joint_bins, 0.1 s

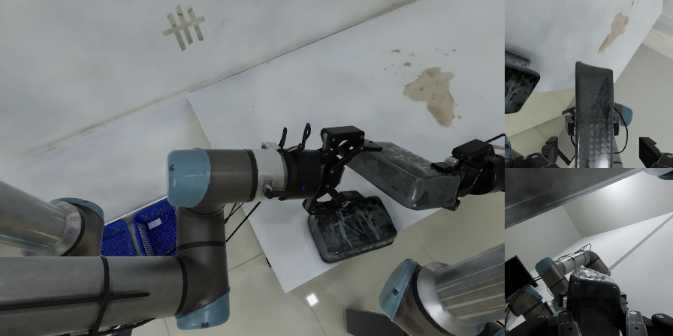R joints 54 -74 119 -19 -58 -69, 277 -263 203, -31 87 38, 65 -10 76, 44. L joints 12 -87 130 -203 -87 52, 273 -147 221, 25 -91 -34, 65 -10 75, 87. Camera 71 14 657, 40 7 -91, 11 -99 -3

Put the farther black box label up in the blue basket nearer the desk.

128 128 128 128 128 128 12 128 130 127 127 128 128 254
